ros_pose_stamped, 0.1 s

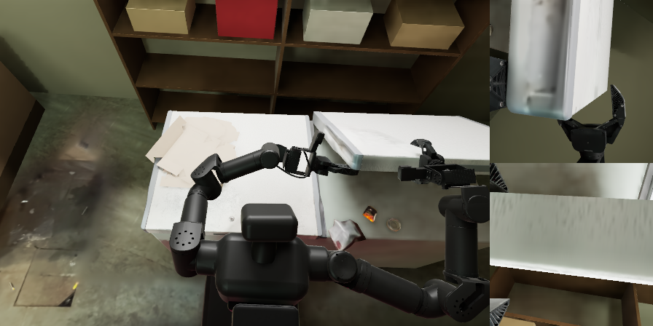R 427 -544 440, 69 0 -72, 72 13 69, 108. L 365 -345 401, -5 -99 -13, -74 -5 67, 0. Camera -159 48 1347, 49 3 -87, 7 -100 1
right_pose: {position: {x: 0.4269, y: -0.5439, z: 0.4395}, orientation: {x: 0.611, y: 0.698, z: 0.245, w: 0.281}}
right_gripper: {position: 0.1080}
left_pose: {position: {x: 0.3653, y: -0.3449, z: 0.4006}, orientation: {x: 0.679, y: -0.321, z: 0.252, w: 0.610}}
left_gripper: {position: 0.0000}

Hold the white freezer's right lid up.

right_pose: {position: {x: 0.4241, y: -0.5465, z: 0.4348}, orientation: {x: 0.613, y: 0.698, z: 0.242, w: 0.280}}
left_pose: {position: {x: 0.3751, y: -0.3438, z: 0.4143}, orientation: {x: 0.674, y: -0.311, z: 0.261, w: 0.617}}
